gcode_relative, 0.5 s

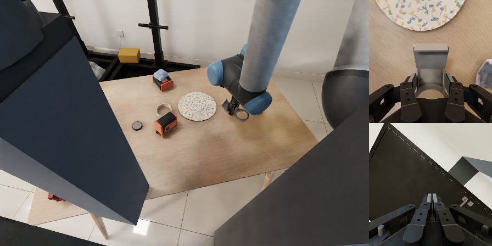R 525 -695 751, 13 -99 1, -63 -9 -77, 1. L 462 -107 87, 1 0 -100, 91 -42 1, 45. Camera -120 -1 716, 58 13 -80, 21 -98 0

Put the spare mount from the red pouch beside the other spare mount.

T1 G91 G1 X6.6 Y-28.0 Z-45.0 A2.0 B8.9 C1.1 S0.3
T2 G91 G1 X-0.1 Y-0.1 Z-23.9 A-0.1 B0.0 C0.2 S4.6
